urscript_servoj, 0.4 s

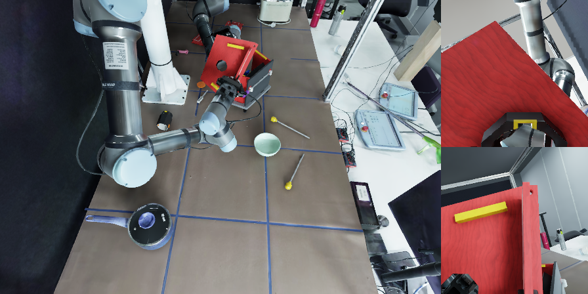R joints 45 -86 94 34 106 46, 419 -280 346, 29 95 -4, 91 -29 -29, 9. L joints -26 -149 -58 -209 -112 6, 357 -193 353, -11 -99 8, -89 7 -45, 88. Camera 404 -1125 1024, -3 57 -82, 100 7 1
servoj([0.7788, -1.5076, 1.6430, 0.5884, 1.8503, 0.7973]) # right
rq_move(228) # right
servoj([-0.4600, -2.6084, -1.0157, -3.6395, -1.9485, 0.1050]) # left
rq_move(0) # left

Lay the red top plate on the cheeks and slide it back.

rq_move(255) # right
servoj([-0.4547, -2.6225, -1.0036, -3.6374, -1.9464, 0.1099]) # left
rq_move(1) # left
